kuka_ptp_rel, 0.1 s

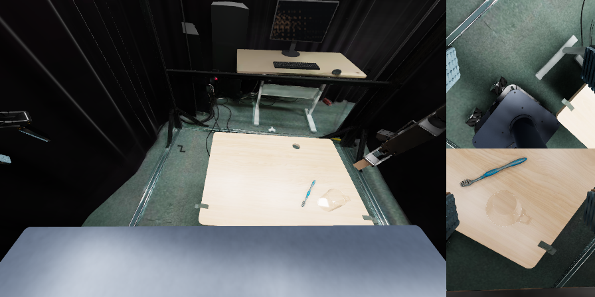R joints 21 -5 -110 94 101 -14, 410 -497 310, 16 2 -99, 49 -87 6, 84. L joints -52 -6 -113 78 -122 119, 355 492 447, 30 -1 -95, 62 -75 21, 84. Torso joints 162. Base. Camera 108 1 746, 64 0 -77, 0 -100 0

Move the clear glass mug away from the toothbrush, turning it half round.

R: PTP_REL {A1 -5.32, A2 0.64, A3 0.46, A4 -1.27, A5 -3.33, A6 1.72}
